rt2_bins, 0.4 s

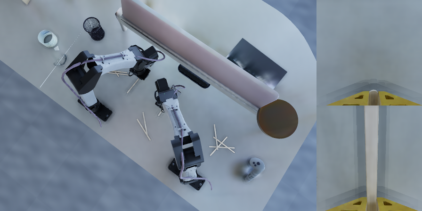R 232 -8 19, -3 -2 -100, -2 -100 2, 5. L 295 206 20, -4 0 -100, -1 -100 0, 5. Camera 124 -43 964, 9 7 -99, 58 -81 -1

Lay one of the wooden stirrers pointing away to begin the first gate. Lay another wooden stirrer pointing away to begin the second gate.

0 128 128 125 128 128 128 255 128 128 125 128 129 128 255
